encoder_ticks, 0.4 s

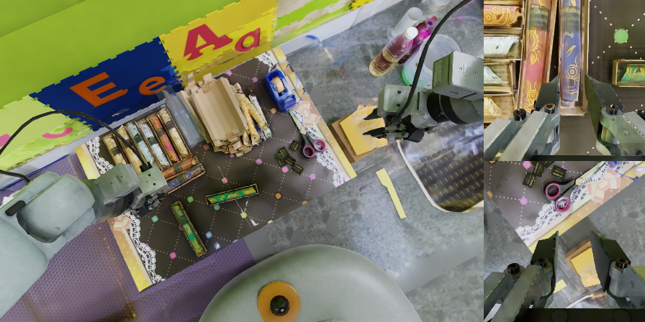R joints 100 30 -160 119 73 -23 -21, 362 -306 172, 21 27 -94, 83 -56 2, 28. L joints -38 -53 107 -90 -59 20 27, 453 128 24, 2 -30 -95, -100 -6 0, 21. Camera 321 -17 753, 15 -7 -99, -45 -90 0
3188,2390,229,3407,2884,1789,1807,28,1618,1442,3264,1021,1377,2273,2360,21

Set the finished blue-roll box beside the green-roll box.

3188,2390,229,3407,2884,1789,1807,28,1585,1456,3263,996,1375,2289,2375,18
